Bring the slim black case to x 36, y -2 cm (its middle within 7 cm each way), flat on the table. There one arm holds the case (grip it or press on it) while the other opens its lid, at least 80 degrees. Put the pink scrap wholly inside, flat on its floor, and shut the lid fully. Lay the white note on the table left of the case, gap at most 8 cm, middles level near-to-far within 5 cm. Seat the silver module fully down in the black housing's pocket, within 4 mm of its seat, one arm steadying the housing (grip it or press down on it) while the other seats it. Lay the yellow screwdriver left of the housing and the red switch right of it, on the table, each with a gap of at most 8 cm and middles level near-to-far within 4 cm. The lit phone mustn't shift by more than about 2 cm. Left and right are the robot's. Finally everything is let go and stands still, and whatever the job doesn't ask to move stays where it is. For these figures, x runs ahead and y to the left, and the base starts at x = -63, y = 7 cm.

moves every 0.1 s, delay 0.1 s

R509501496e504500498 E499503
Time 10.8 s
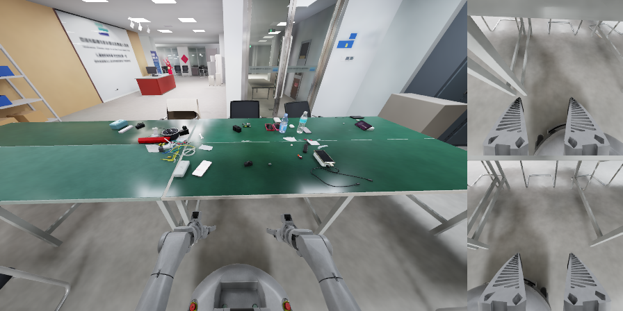C536 R564710347500585552600500501119e553605227 L454708350505585552600495499119e438606229 E500536

R532503487498502499500e515501495
R567502475497505498500e531501490
R594496466496506498500e546499485
R612482463496506497500e559495482
R620462467498505495500e568487480
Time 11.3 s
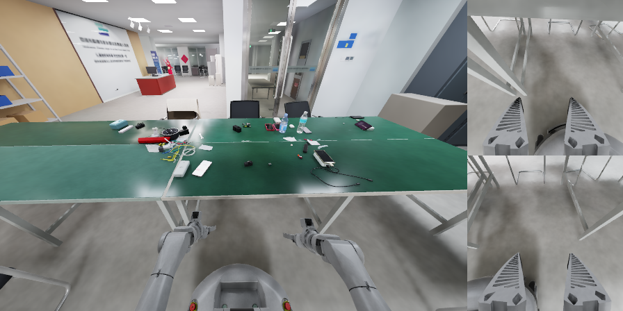C536 R594709337504587549600499493119e567604223 L454708350505585552600495499119e438606229 E500536

R618439476500502494500e574478481
R604418489502499495500e576469485
R582402504503495495500e574460490
R553393516504490495500e569453496
R524392524504487495500e560449502
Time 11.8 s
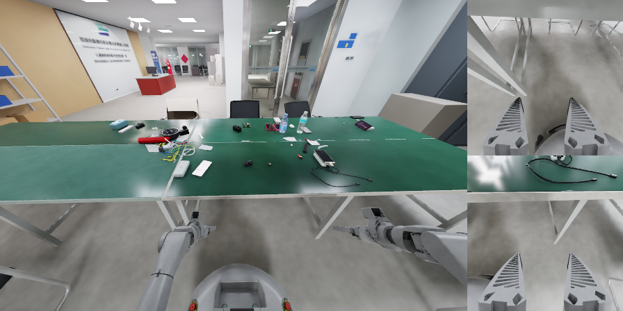C536 R645669333510584553599493492119e602591217 L454708350505585552600495499119e438606229 E500536

R497401527503484496500e551449508
R477415526502483497500e540453512
R468432521501485497500e530460513
R468452514500488498500e520469512
R477474506499492499500e511481508
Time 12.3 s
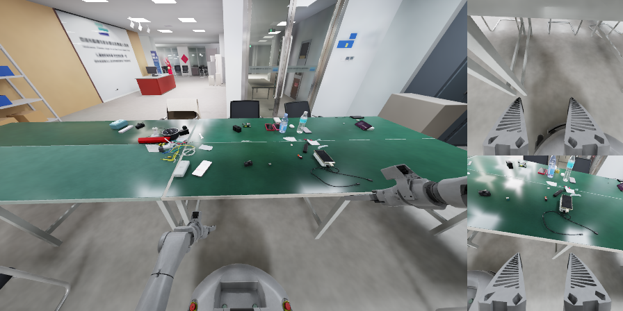C536 R641626346501580560598488514119e624570221 L454708350505585552600495499119e438606229 E500536

R490491501499496500500e504492503
R497498499
hold
R502499500
R502499500
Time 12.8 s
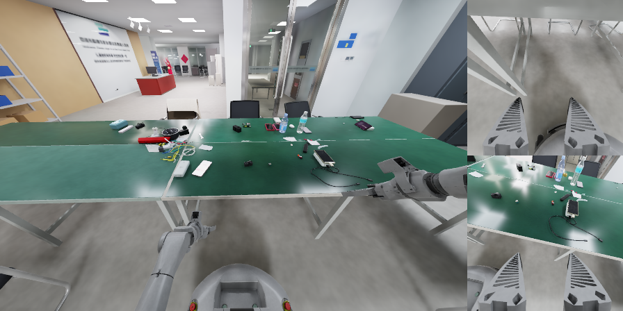C536 R635619347496581559597488522119e627565223 L454708350505585552600495499119e438606229 E500536

R502499500
R502499500
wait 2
L491501496e496499497
L466504487498498501500e485496492
L432505475496495502500e470492485
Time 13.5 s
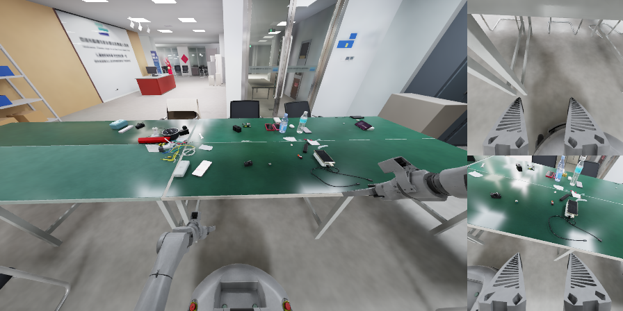C536 R635619347497581559597488522119e627565223 L453708350505585552600495499119e438606228 E500536

L404499465496493503500e456485478
L384485461496494504500e445476473
L374466463497495505500e439466473
L376443472500497506500e436456475
L390421485502501507500e437446479
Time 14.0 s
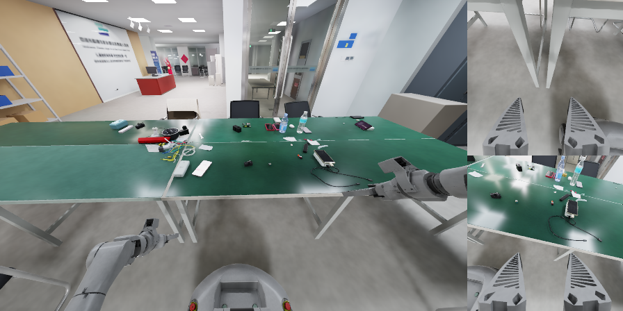C536 R635619347497581559597488522119e627565223 L397698334495588548599499513119e412593217 E500536

L413404498503505507500e442439486
L442394511503509507500e449435494
L472393520503513506500e457434501
L500400525503516505500e466437507
L520414524502517504500e475444510
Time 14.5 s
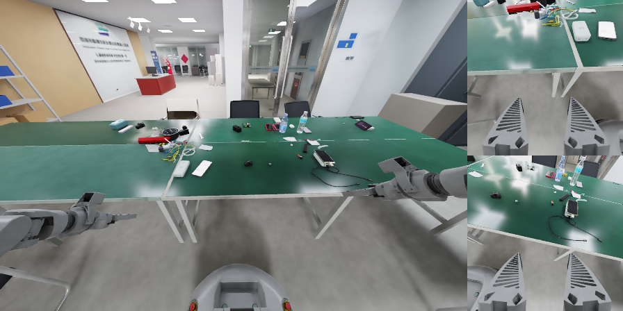C536 R635619347497581559597488522119e627565223 L364646339493583556600508501119e387564212 E500536

L531433519500516503500e482454512
L531453512499513503500e489466511
L522474506499508502500e494479506
L511492501500503500500e498491502
L503500499
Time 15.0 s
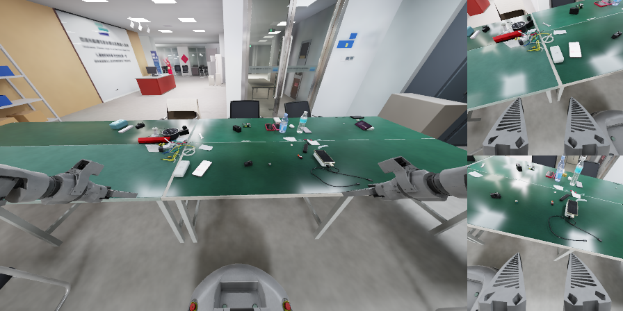C536 R635619347497581559597488522119e627565223 L375619346502582558598511481119e379546216 E500536

hold
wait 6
B505499501
B510499500
B515498500
B518497500
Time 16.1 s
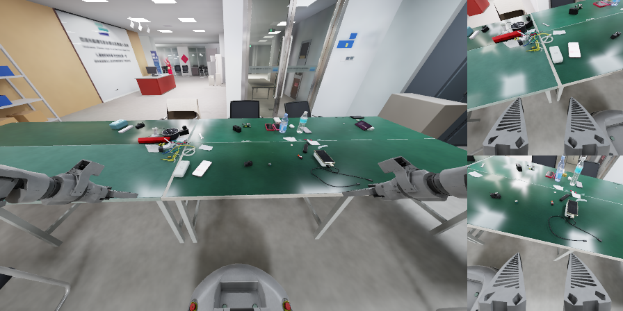C536 R635619348497581559597488522119e627565224 L376619346502582558598511481119e379545217 E500536

B520497500
B521496499
B522496499
B522496500
B522495500
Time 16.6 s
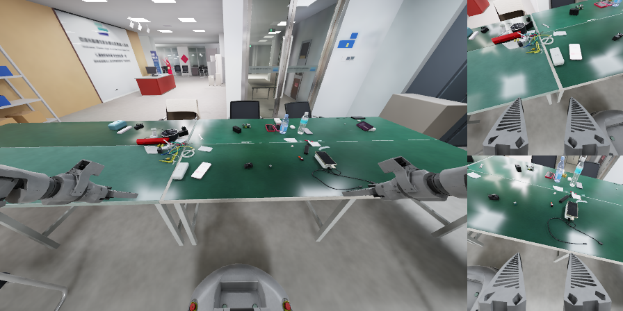C536 R636618346496581559597488522119e628564222 L377618343502582558598511482119e381544213 E500536

B522495500
B522495500
B522495499
B522496499
B522496500
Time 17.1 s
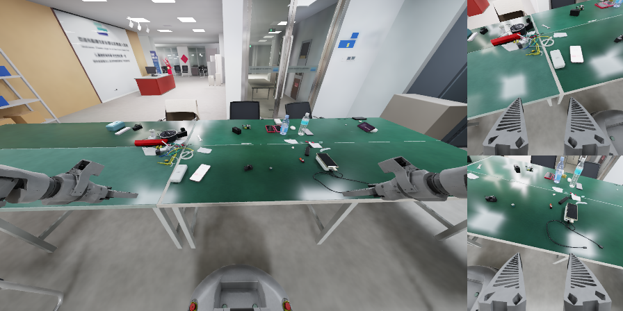C536 R635620349497581559597488521119e625566225 L375620349502582558597511481119e378546219 E500536

B522496500
B522495499
B521495499
B521495499
B521495499
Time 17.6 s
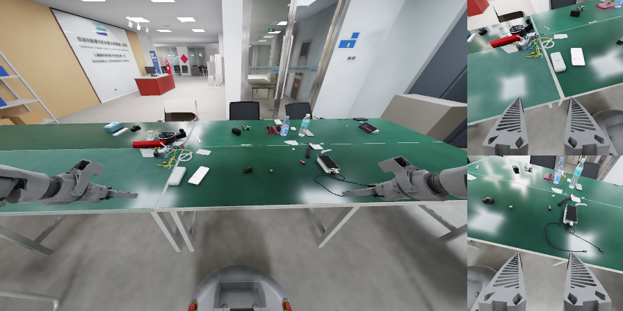C536 R638621347498581559597488520119e628567223 L378621349503582558597511480119e380547219 E500536

B522495499
B522495500
B522496500
B522496499
B522496499
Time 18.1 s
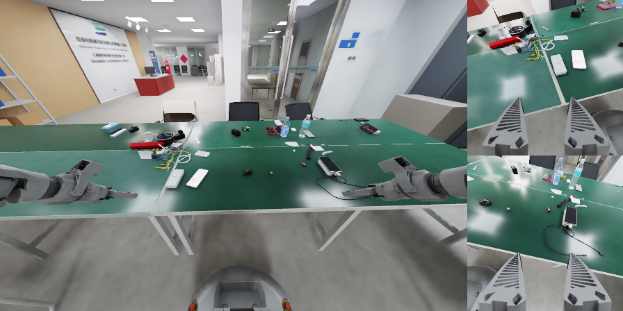C536 R636621348497581559597488522119e628567224 L377621346502582558598511482119e381547215 E500536

B522495499
B522495499
B522495499
B522495500
B522496500
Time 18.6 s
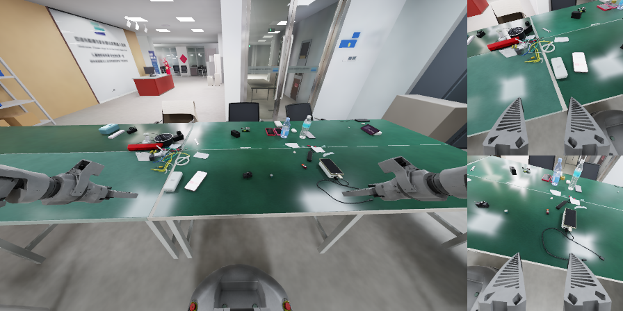C536 R637621349497581559597488522119e628567224 L377621346502582558598511481119e381547216 E500536

B522496499
B522496499
B521495499
B521495499
B521495500
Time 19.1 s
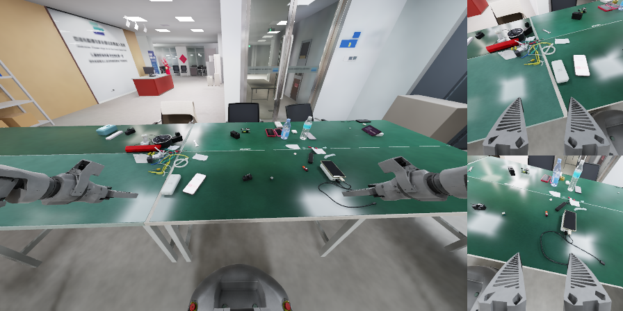C537 R635623348497581559597488521119e626569224 L375623348502582558597511481119e378549218 E500536

B522495500
B522495499
B522495499
B522496500
B522496500
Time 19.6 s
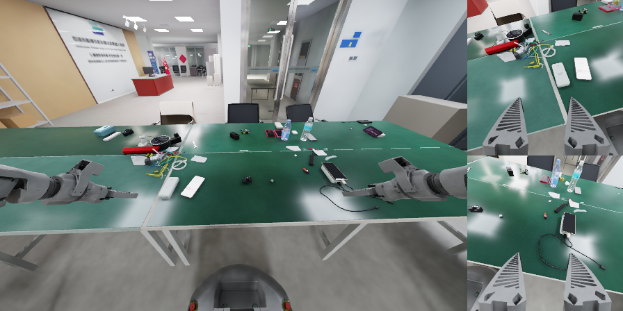C536 R638619350497581559597488522119e629565226 L378619349502582558598511481119e382545219 E500536

B522496499
B522495499
B522495499
B522495499
B522495500
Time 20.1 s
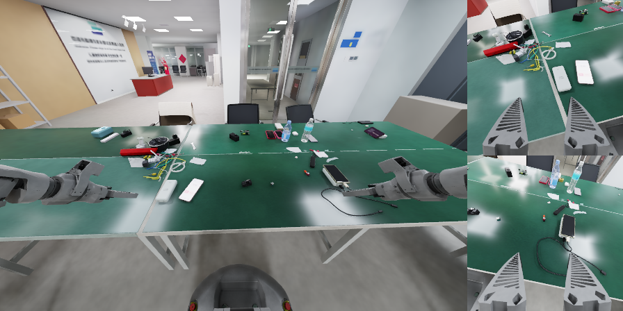C536 R637622348496581559597488522119e629568223 L377622344502582558598511482119e381548214 E500536

B522496500
B522496499
B522496499
B521495499
B521495500
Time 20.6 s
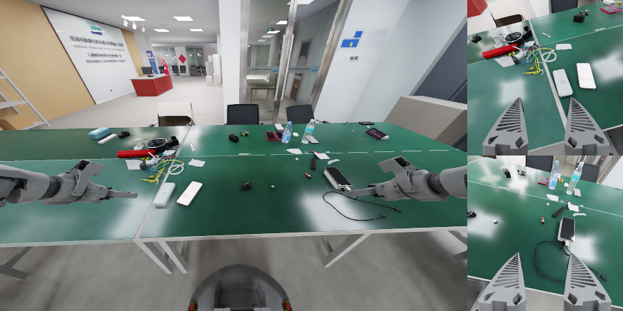C536 R635621348497581559597488521119e626567224 L375621348502582558597511481119e378547218 E500536

B521495499
B522495499
B522495499
B522496500
B522496500
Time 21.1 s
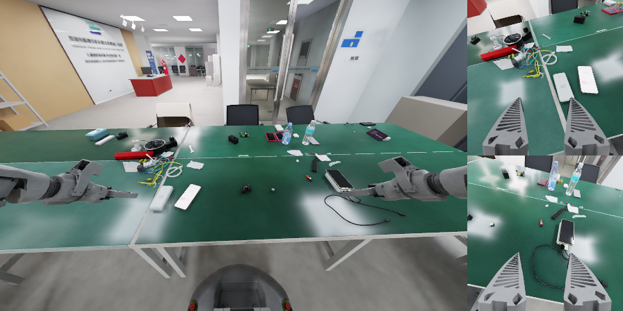C536 R635620348497581559597488521119e626567224 L375621348502582558597511481119e378546218 E500536

B522496499
B522495499
B522495499
B522495499
B522495499
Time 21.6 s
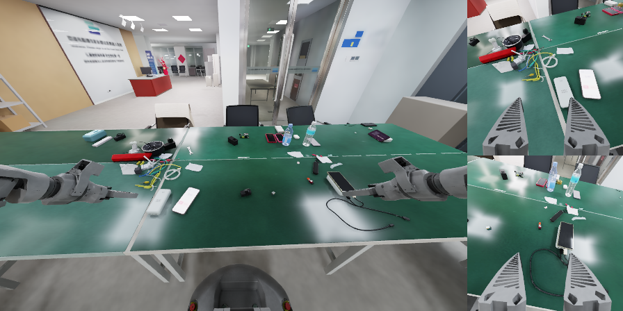C536 R636623349497581559597488522119e627569225 L376623347502581558598511481119e380549217 E500536

B522495500
B522496500
B522496499
B522496499
B521495499
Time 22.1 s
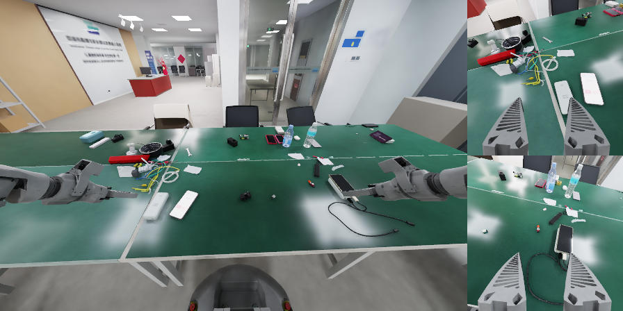C536 R639622353497581559597488521119e629568229 L379622355503581558597511480119e381548225 E500536

B521495500
B521495500
B522495499
B522496499
B522496499
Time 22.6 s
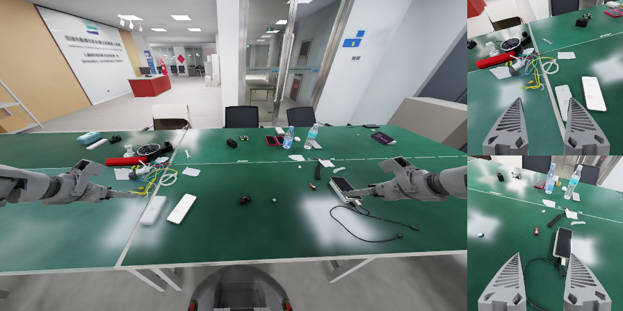C537 R636622346497581559597488521119e626568222 L376622347502581558597511480119e378548217 E500536

B522496499
B522495500
B522495500
B522495499
B522495499
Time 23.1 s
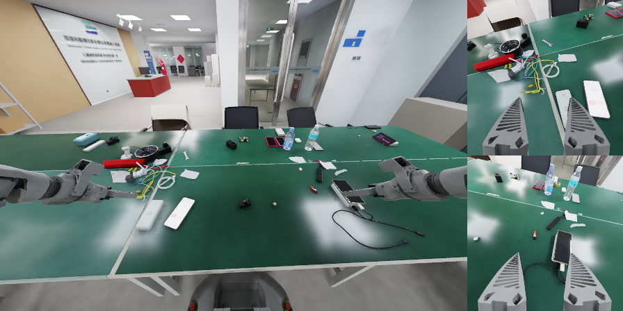C536 R637624346497581559597488522119e629570221 L377624344502581558598511481119e381550213 E500536

B522495500
B522496500
B522496499
B522496499
B522495499
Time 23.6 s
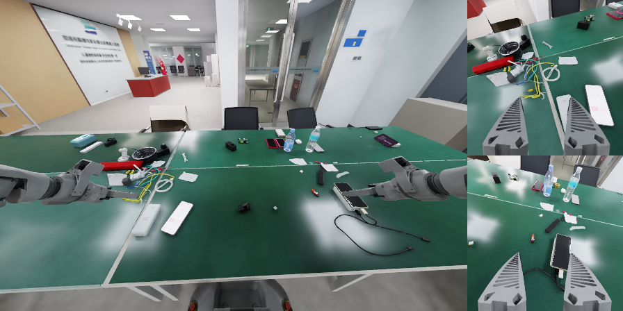C535 R637619351497581559597488522119e629565227 L377619349502581558598511481119e381545219 E500536

B522495499
B522495500
B521495500
B521495499
B521496499
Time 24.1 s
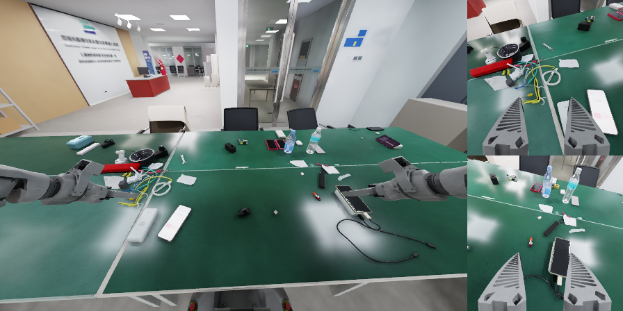C537 R634621349496581559597488523119e627567225 L374621344501581558598511482119e379547214 E500536

B522496499
B522496499
B522495500
B522495500
B522495499
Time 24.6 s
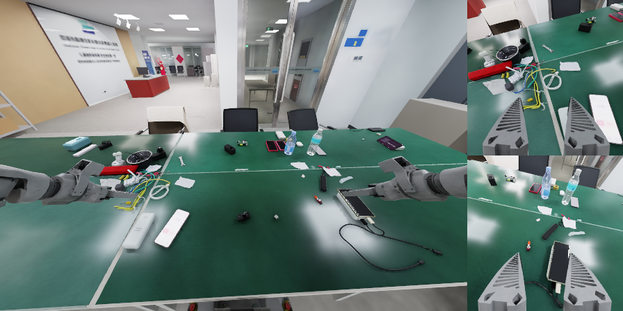C536 R636620349498581559597488520119e626566225 L377620351503581558597511480119e378546221 E500536

B522495499
B522496499
B522496500
B522496500
B522495499
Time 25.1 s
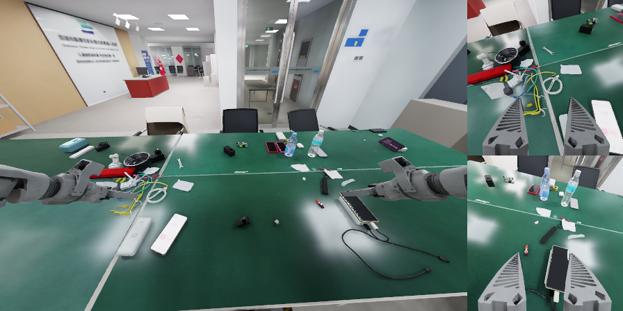C535 R635621351497581559597488521119e626567226 L375621350502581558597511481119e378547220 E500536

B517496499
B512496500
B507497500
hold
hold
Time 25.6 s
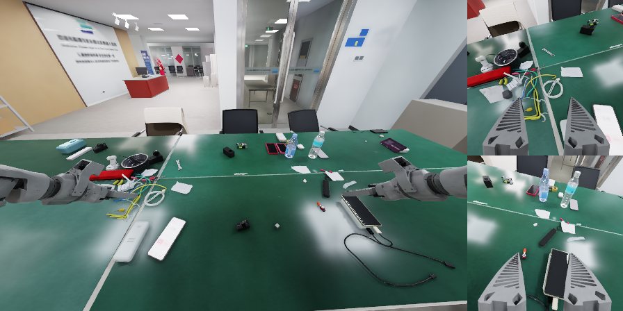C536 R638616347497581559597488522119e629562223 L378616346502581558598511481119e381542216 E500536

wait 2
R500501502e499502500
R501503506501502501500e498505503
R502507513502505502500e497508507
R502510520503507504500e496511511
R503511526504508505500e495514515
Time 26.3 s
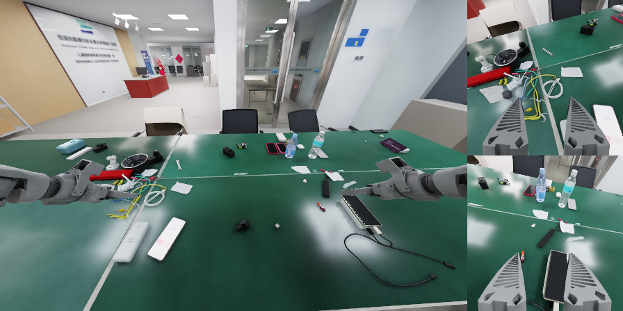C536 R639619350498580560598489517119e628565225 L378616346502581558598511481119e381542216 E500536

R504511531505509506500e493516519
R503512535505511506500e492517523
R503513538504512506500e492516528
R502513539503513506500e491514532
R502512539502514506500e491513534
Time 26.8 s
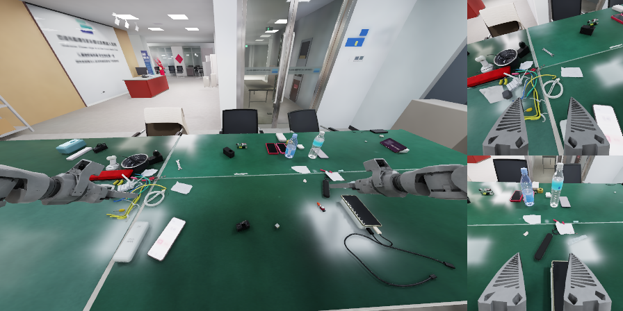C536 R640629365503577564600499498119e624572236 L378616346502581558598511481119e381542216 E500536

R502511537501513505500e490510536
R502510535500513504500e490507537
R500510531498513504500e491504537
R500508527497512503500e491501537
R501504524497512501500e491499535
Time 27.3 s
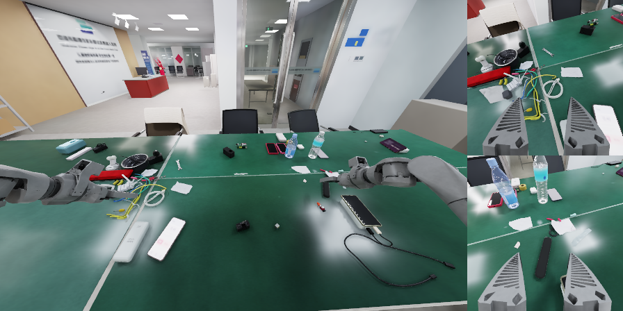C536 R640639378510580560597505476119e620576252 L378616346502581558598511481119e381542216 E500536

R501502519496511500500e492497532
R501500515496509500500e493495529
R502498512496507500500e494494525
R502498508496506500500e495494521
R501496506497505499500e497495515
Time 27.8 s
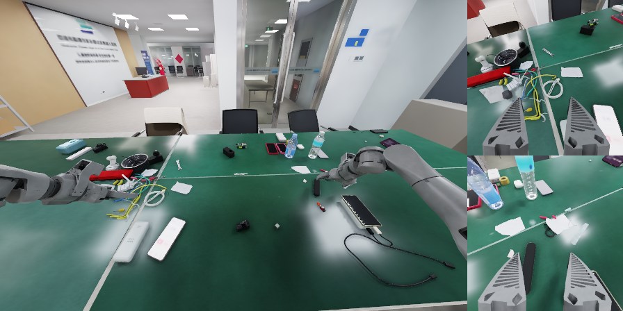C536 R642643384521585548591501458119e616575267 L378616346502581558598511481119e381542216 E500536

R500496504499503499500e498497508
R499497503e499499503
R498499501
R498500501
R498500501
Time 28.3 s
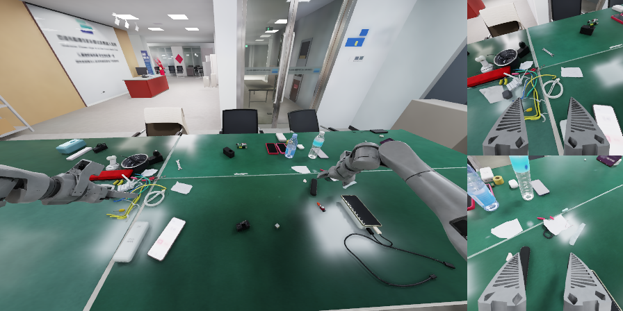C536 R642642385524586546589499454119e615574270 L378616346502581558598511481119e381542216 E500536

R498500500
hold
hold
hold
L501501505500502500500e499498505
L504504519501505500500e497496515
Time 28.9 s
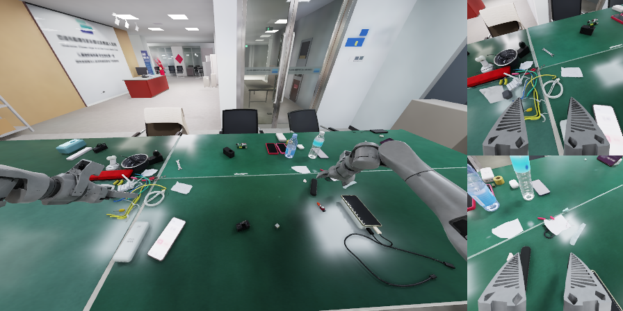C536 R642642385524586546589500454119e615574270 L378617346502582558597511480119e381542217 E500536

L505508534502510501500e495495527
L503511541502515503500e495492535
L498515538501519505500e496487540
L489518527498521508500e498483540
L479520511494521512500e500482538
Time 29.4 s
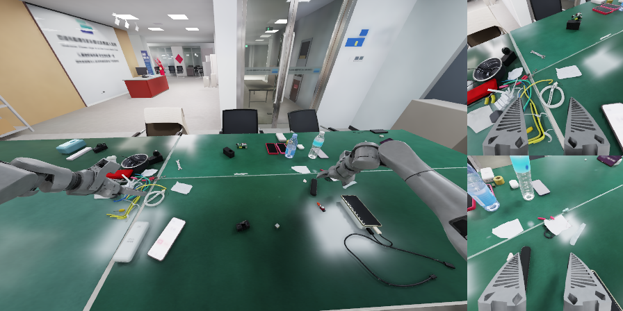C536 R642642385524586546589500455119e615574270 L380627359513583555589514457119e379538231 E500536

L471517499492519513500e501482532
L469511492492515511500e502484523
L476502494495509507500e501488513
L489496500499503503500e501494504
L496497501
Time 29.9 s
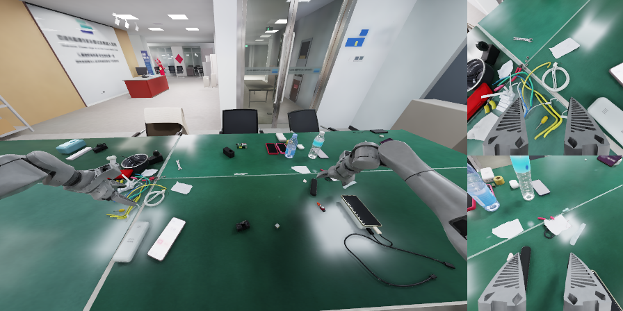C536 R642642385524586546589500455119e615574270 L369636356512591540572520433119e380532243 E500536

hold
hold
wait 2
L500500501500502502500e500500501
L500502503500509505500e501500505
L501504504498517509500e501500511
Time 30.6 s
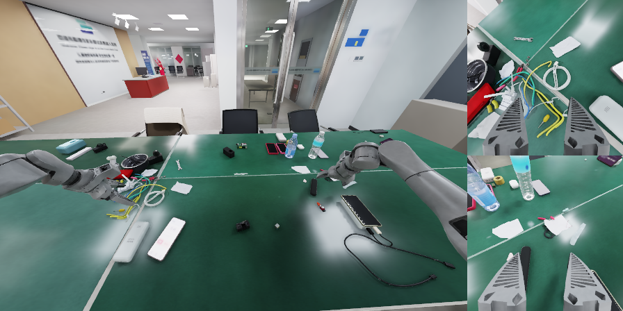C536 R642642385524586546589500455119e615574270 L368636356510591539569522431119e380532244 E500536

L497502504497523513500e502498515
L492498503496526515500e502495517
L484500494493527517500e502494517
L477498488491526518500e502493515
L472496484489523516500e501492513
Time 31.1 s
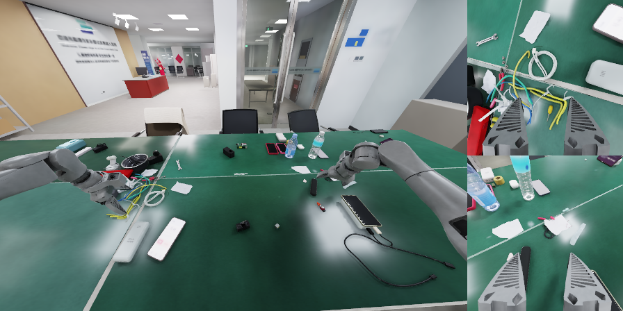C536 R642642385524586546589500455119e615574270 L365642352502597526532524408119e380531251 E500536

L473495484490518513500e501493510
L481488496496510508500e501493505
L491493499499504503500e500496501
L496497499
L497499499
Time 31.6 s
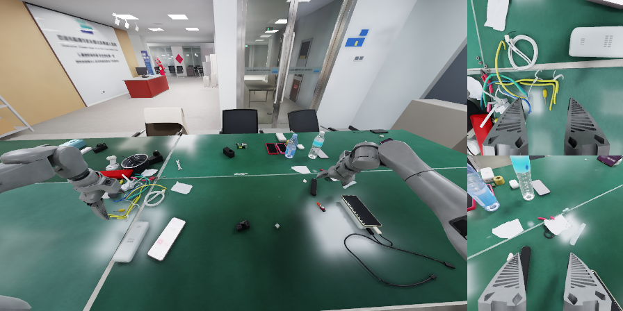C536 R642642385524586546589500455119e615574270 L356642345489598514502514401119e381529255 E500536

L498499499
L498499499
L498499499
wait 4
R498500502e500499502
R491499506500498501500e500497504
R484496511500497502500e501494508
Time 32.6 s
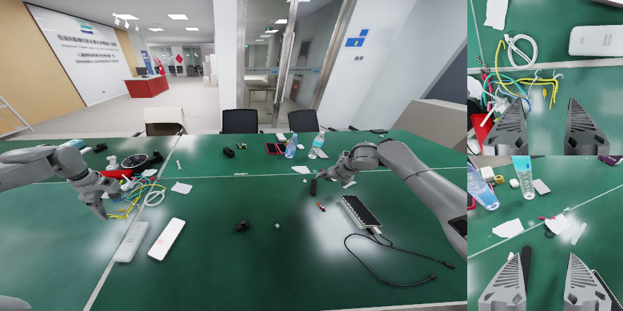C536 R640643386523586546589500455119e615574271 L355642344489598513502514401119e381528255 E500536

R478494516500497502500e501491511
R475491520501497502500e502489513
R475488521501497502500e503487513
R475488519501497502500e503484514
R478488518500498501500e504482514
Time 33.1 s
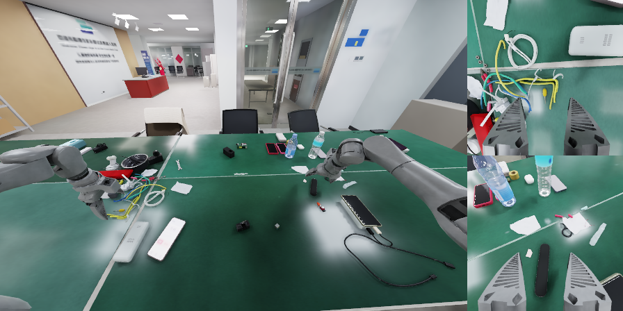C536 R626643392516588545592503462119e616569276 L355642344489598513502514401119e381528255 E500536

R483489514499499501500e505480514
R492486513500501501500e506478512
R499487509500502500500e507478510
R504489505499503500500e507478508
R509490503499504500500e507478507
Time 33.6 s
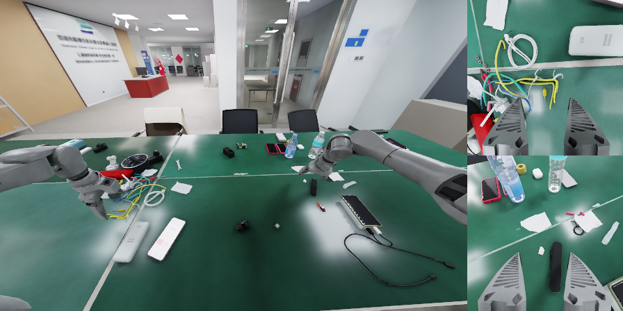C536 R617644394514590540593502463119e618560281 L355642344489598513502514401119e381528255 E500536

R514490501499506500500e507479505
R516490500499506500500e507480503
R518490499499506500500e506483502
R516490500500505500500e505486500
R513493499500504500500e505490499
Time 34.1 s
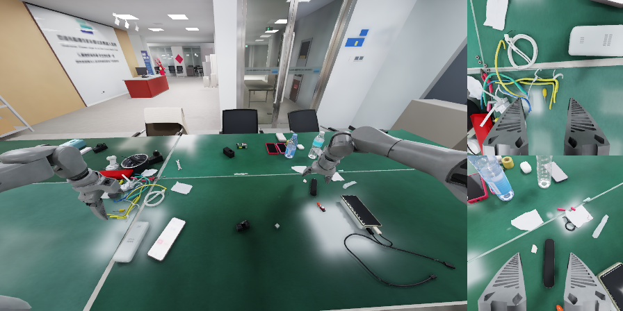C536 R623643390517592534589500455119e621552283 L355642344489598513502514401119e381528255 E500536

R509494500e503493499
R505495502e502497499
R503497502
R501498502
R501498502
